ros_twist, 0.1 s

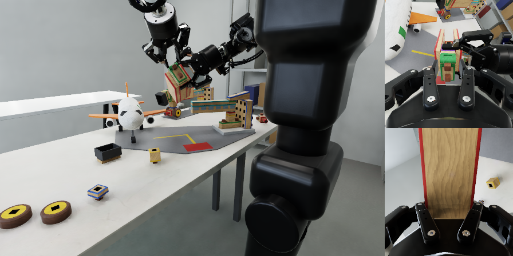R 373 70 241, 47 74 -49, -65 -8 -75, 64. L 347 111 301, 41 -65 -64, -45 -76 47, 41. Camera -131 587 296, 62 -73 -29, -77 -64 0

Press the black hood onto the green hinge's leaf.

right_twist: {linear: {x: 0.000, y: 0.000, z: 0.000}, angular: {x: 0.00, y: 0.00, z: 0.00}}
right_gripper: {position: 0.025}
left_twist: {linear: {x: 0.090, y: 0.125, z: 0.003}, angular: {x: 0.30, y: 0.23, z: 0.43}}
left_gripper: {position: 0.082}
